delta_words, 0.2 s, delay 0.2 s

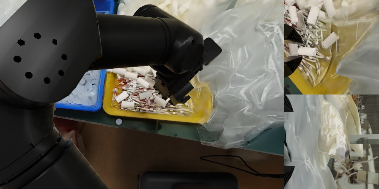R 682 535 175, -35 27 90, 93 1 36, 94. L 82 718 163, 0 100 0, 65 0 -76, 25. Camera 780, 1 97 22, 100 -1 0

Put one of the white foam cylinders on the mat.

L right 9 away 4 cw 3 open 2
